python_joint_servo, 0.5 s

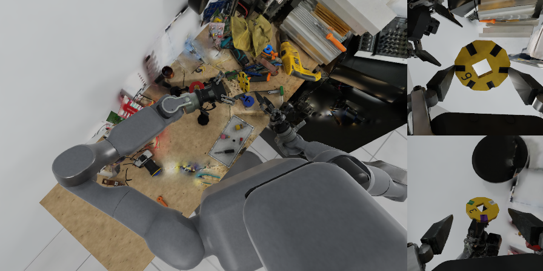R joints -102 43 12 109 114 24 -64, 323 -213 282, 81 33 48, 52 -7 -85, 88. L joints -24 -54 86 -102 108 21 -21, 388 -161 310, -2 -99 -11, 100 -2 3, 81. Camera 172 95 1094, 11 -5 -99, -39 -92 0
right.servo_j([-1.783, 0.756, 0.209, 1.895, 1.993, 0.416, -1.123])
right.gripper.move(0.088)
left.servo_j([-0.426, -0.939, 1.497, -1.786, 1.893, 0.366, -0.368])
left.gripper.move(0.081)

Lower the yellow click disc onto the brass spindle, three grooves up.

right.servo_j([-1.783, 0.779, 0.207, 1.946, 2.041, 0.399, -1.092])
left.servo_j([-0.346, -0.997, 1.410, -1.733, 1.865, 0.402, -0.353])
left.gripper.move(0.040)
